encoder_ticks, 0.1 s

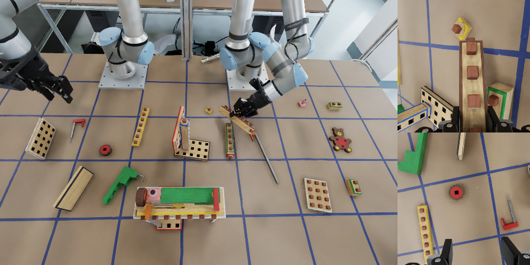R joints 70 -96 98 -93 -89 -10, 470 -394 328, 0 0 -100, -16 -99 0, 58. L joints -62 -82 -143 -60 50 -149, 373 229 102, 12 -66 -74, -3 74 -67, 32. Camera 869 24 809, -50 5 -87, 2 100 4
2848,954,3161,995,1031,1934,58,1347,1114,417,1363,2621,349,32

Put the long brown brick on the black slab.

2818,954,3156,1000,1032,1904,58,1341,1102,426,1366,2608,391,0
